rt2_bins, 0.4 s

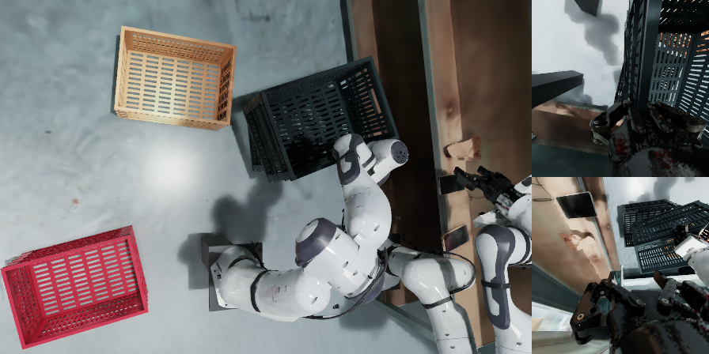R 350 -355 922, 48 0 -88, -2 100 -1, 88. L 391 -88 603, -2 1 -100, 93 36 -2, 15. Camera 366 614 1901, -3 -30 -95, -1 -95 30

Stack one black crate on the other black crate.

0 128 128 128 128 128 128 0 120 112 114 129 127 99 255
